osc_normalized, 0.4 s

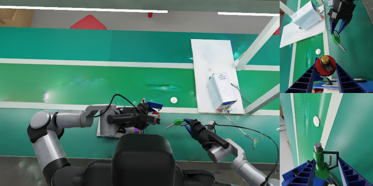R 351 -285 110, 67 35 -65, -60 -26 -76, 46. L 327 -88 302, 26 -73 -63, -90 6 -44, 41. Camera 30 -11 1227, 41 0 -91, 3 -100 1

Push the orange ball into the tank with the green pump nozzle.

[-0.010, 0.137, 0.128, 0.086, -0.429, -0.043, 1.00, 0.000, 0.000, 0.000, 0.000, 0.000, 0.000, 1.00]
